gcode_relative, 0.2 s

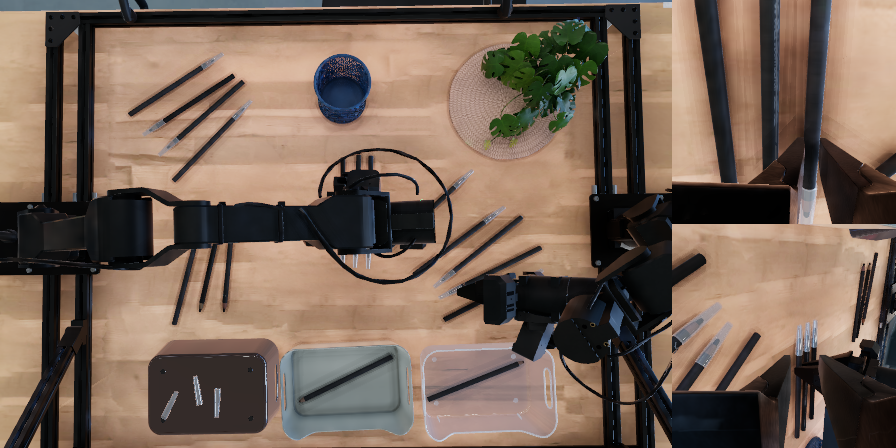R -88 -176 103, 2 80 -61, 2 61 80, 14. L 7 -38 13, -1 -15 -99, -4 -99 15, 7. Camera -19 12 859, 4 1 -100, -2 -100 -1

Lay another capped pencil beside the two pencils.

T1 G91 G1 X0.0 Y0.0 Z0.0 A0.0 B0.0 C0.0 S13.8
T2 G91 G1 X-0.1 Y0.7 Z0.7 A0.4 B0.0 C-0.4 S22.0
